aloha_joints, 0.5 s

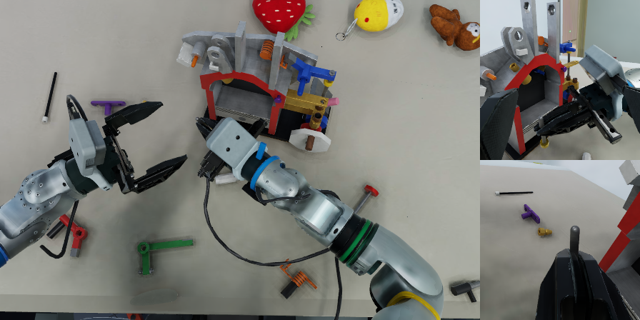R joints -50 -38 54 -4 41 10 -1, 358 13 97, 68 71 -20, 73 -62 27, 5. L joints -33 79 -49 -12 -71 -28 -22, 306 55 180, 45 -89 10, -89 -45 1, 81. Camera 80 -42 663, 36 0 -93, 0 -100 0
[-0.569, 1.378, -0.859, -0.213, -1.235, -0.496, -0.385, 0.99, -0.867, -0.664, 0.942, -0.077, 0.708, 0.183, -0.016, 0.06]

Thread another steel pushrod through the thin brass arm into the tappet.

[-0.569, 1.378, -0.859, -0.213, -1.235, -0.496, -0.385, 0.99, -0.853, -1.035, 0.931, -0.488, 0.640, 0.391, -0.141, 0.00]
